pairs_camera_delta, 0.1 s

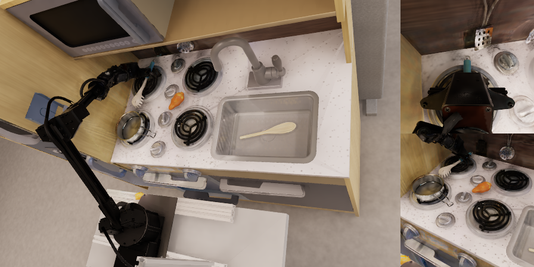R -174 -202 1004, 57 -30 77, 82 16 -55, 12. Camera 767, -46 -36 -81

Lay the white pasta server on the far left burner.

position x=+0 y=+0 z=+0 rotation rx=+0.1 ry=-0.2 rz=-0.1 grip=+15
